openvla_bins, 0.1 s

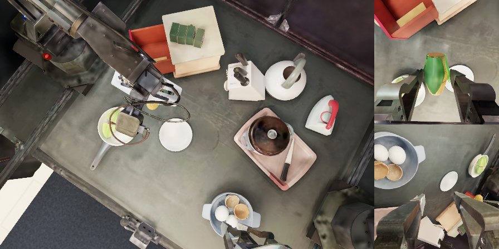R 97 221 510, -48 -17 86, -81 -29 -51, 41. L -79 -82 613, 3 8 100, 94 34 -5, 43. Camera 726, 0 -17 -99

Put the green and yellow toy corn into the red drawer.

128 128 128 128 128 128 170 127 127 129 129 127 128 87
